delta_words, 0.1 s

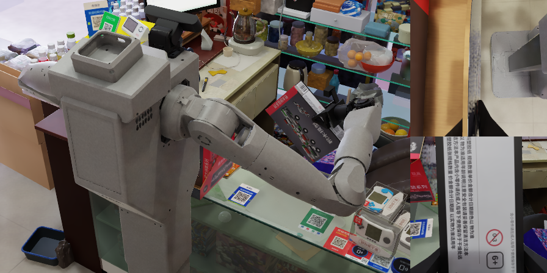R 420 1136 1741, -63 50 60, 66 -7 75, 59. L -138 1377 1657, 42 88 -22, -52 3 -86, 3. Base. Head 0 55. Camera 1466, 0 58 82, 100 0 0

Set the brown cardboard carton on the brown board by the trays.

R right 4 down 29 away 2 tipnear 6 ccw 2 tipright 7 close 40 L left 39 away 11 tipaway 0 close 3 B500500500
